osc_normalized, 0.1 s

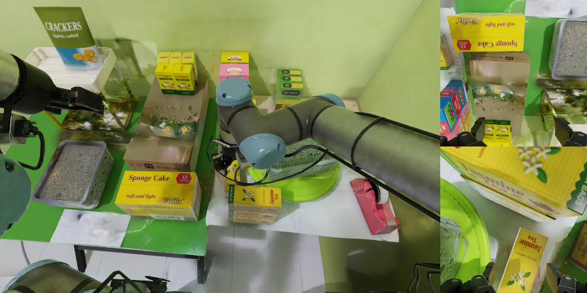R 395 32 129, -7 -3 -100, -38 92 0, 66. L 375 360 419, 45 0 -89, 0 100 0, 87. Camera 73 37 771, 53 6 -85, 5 -100 -4

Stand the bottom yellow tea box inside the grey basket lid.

[0.005, 0.002, -0.017, -0.006, 0.004, -0.033, -0.50, 0.000, 0.000, 0.000, 0.000, 0.000, 0.000, -0.99]
